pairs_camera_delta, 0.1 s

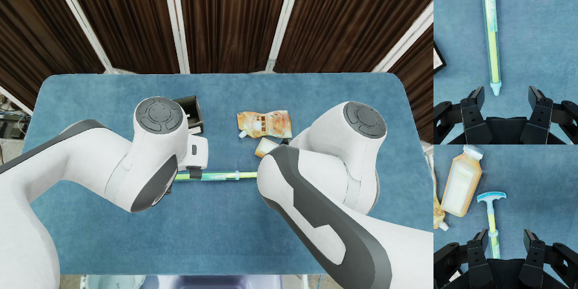R 158 79 686, -19 36 92, -2 93 -37, 50. L -127 76 688, -13 37 92, 0 93 -37, 59. Camera 838, 0 -38 -93

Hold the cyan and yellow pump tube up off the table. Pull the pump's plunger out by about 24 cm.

R: position x=-19 y=-5 z=+42 rotation rx=-0.6 ry=-2.5 rz=-0.7 grip=+1 | L: position x=+23 y=-3 z=+42 rotation rx=-0.6 ry=-1.1 rz=-0.6 grip=+1
